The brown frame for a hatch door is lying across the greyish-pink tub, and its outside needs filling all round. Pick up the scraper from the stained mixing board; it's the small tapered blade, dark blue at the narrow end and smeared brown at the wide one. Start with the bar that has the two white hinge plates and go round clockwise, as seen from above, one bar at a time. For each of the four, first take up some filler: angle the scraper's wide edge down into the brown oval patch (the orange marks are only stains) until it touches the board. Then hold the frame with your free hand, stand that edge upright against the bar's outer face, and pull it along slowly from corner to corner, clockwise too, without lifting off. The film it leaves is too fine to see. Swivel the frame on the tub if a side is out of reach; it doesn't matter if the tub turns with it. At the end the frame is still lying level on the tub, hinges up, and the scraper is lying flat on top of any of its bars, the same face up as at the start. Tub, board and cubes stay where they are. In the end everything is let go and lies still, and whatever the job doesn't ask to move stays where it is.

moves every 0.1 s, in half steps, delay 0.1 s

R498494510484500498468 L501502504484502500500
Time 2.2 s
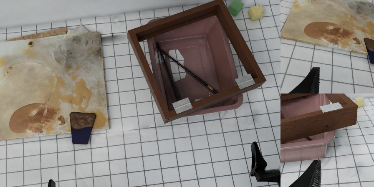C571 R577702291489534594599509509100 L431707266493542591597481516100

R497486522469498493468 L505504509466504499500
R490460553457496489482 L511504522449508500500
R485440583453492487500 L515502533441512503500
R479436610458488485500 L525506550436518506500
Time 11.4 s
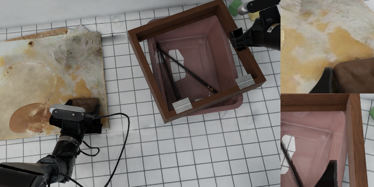C571 R564694363479581555593500536069 L456735325517550585598500481076

L503492505
L501492504
L499492506
L499492504
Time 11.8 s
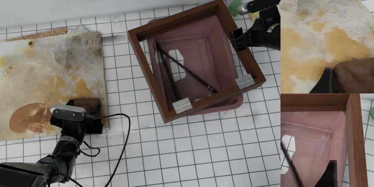C571 R564694363479581555593500536069 L457735325518549585598499480076

L501494504
L501494504
L499494504
L499494504
L499496504
L502496502
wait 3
R502532502 L488476498494502511490
R503562505 L479452495488506523490
R503580505 L446454482472504536490
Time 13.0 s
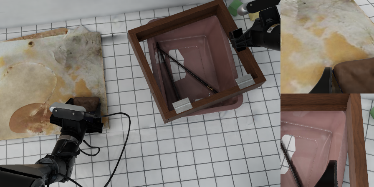C571 R564698363479581555593500536069 L456730326517550585598502479076

R503582505 L414470469457500542490
R503564505502502500500 L387492456443498540490
R503548505 L374502448436496535490
R503526505 L371506444432496524490
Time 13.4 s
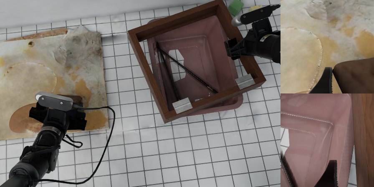C571 R564710363479581554593501536069 L440724322503570571596518478076

R502512502 L374506440428500519490
R502504502 L395516444428506505490
L417524449428508495490
L448548456429518487490
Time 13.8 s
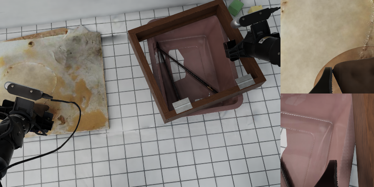C571 R564711363479581555594501535069 L421722317496588547595518473076

L474566462428522481490
L497554469448518484490
L508534473470510487490
L511516479485506492490
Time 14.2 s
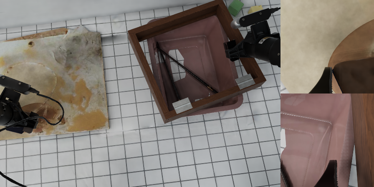C571 R564711363479581555594500535069 L415730314505598518593502462076

L511512483491504495490
L510510485491502495490
L508510487493502495490
L508510489492502497490
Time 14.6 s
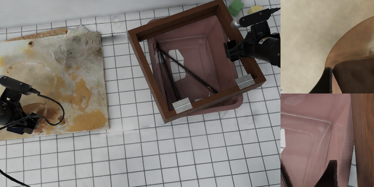C571 R564711363479581555594500535069 L415730313506599516592501461076

L505506493
L503502494
hold
hold
